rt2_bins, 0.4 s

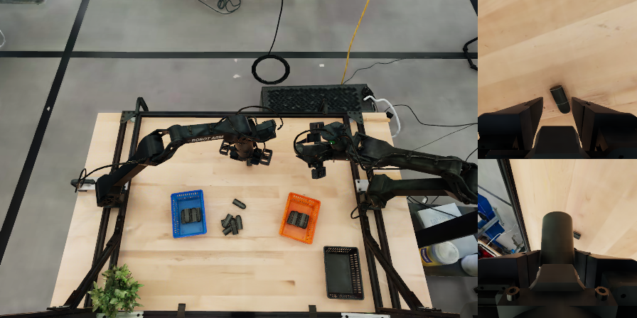R 141 -195 151, 36 66 -67, -84 -8 -53, 38. L 139 -20 59, 1 -11 -99, 31 95 -10, 32. Camera -292 8 1031, 41 0 -91, 0 -100 0

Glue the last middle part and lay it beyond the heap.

0 128 128 128 128 128 128 255 144 125 125 126 134 178 146
